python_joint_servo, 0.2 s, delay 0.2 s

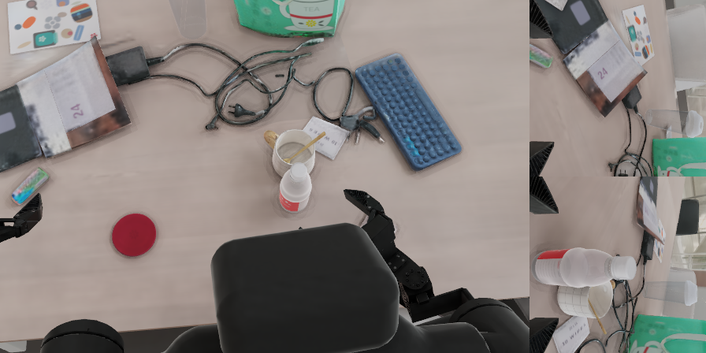R joints 49 -10 4 -144 7 23 27, 309 -97 114, 74 53 -42, 58 -81 0, 108. L joints 21 23 45 -131 3 55 -64, 370 444 177, 76 -31 -57, -36 -93 3, 108. Camera 19 29 1079, 35 -3 -94, -8 -100 0
right.servo_j([0.847, -0.183, 0.063, -2.514, 0.121, 0.397, 0.464])
right.gripper.move(0.108)
left.servo_j([0.369, 0.395, 0.779, -2.292, 0.055, 0.957, -1.110])
left.gripper.move(0.108)

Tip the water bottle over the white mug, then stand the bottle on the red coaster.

right.servo_j([0.799, -0.202, 0.095, -2.494, 0.117, 0.423, 0.442])
